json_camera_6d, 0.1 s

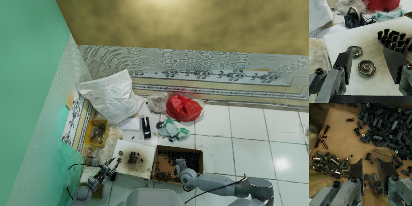R 159 461 1381, -11 16 98, 96 -23 14, 20. L -265 402 1372, 56 -51 65, 81 51 -29, 43. Camera 1568, 0 -49 -87
{"right": {"position": [0.159, 0.461, 1.381], "rotation": [-0.246, -0.961, 0.126, 0.963, -0.229, 0.139], "gripper": 0.020}, "left": {"position": [-0.265, 0.402, 1.372], "rotation": [0.183, -0.694, -0.697, 0.810, 0.508, -0.293], "gripper": 0.043}}

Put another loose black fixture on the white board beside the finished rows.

{"right": {"position": [0.162, 0.487, 1.418], "rotation": [-0.114, -0.980, 0.161, 0.993, -0.106, 0.058], "gripper": 0.020}, "left": {"position": [-0.265, 0.402, 1.372], "rotation": [0.183, -0.694, -0.696, 0.810, 0.508, -0.293], "gripper": 0.045}}
